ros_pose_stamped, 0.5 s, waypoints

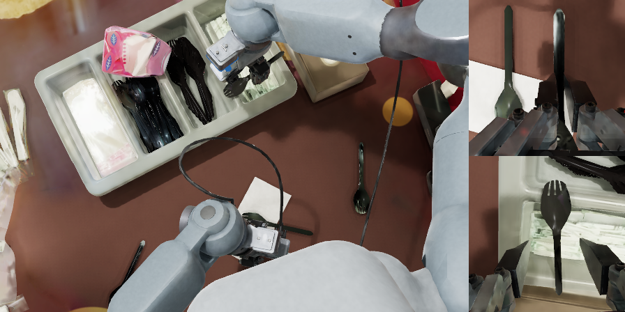R 510 -148 156, 0 2 -100, 95 32 0, 49. L 155 -68 65, -18 -30 -93, -85 53 -1, 8. Camera 96 30 1449, 19 -7 -98, -34 -94 0
right_pose: {position: {x: 0.5105, y: -0.1478, z: 0.1557}, orientation: {x: -0.582, y: -0.813, z: -0.006, w: 0.007}}
right_gripper: {position: 0.0489}
left_pose: {position: {x: 0.1549, y: -0.0677, z: 0.0654}, orientation: {x: 0.477, y: -0.860, z: 0.090, w: 0.156}}
left_gripper: {position: 0.0082}

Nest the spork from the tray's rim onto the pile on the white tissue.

right_pose: {position: {x: 0.5172, y: -0.1517, z: 0.1561}, orientation: {x: -0.579, y: -0.816, z: -0.003, w: 0.001}}
right_gripper: {position: 0.0487}
left_pose: {position: {x: 0.1567, y: -0.0679, z: 0.0650}, orientation: {x: 0.477, y: -0.861, z: 0.090, w: 0.154}}
left_gripper: {position: 0.0000}
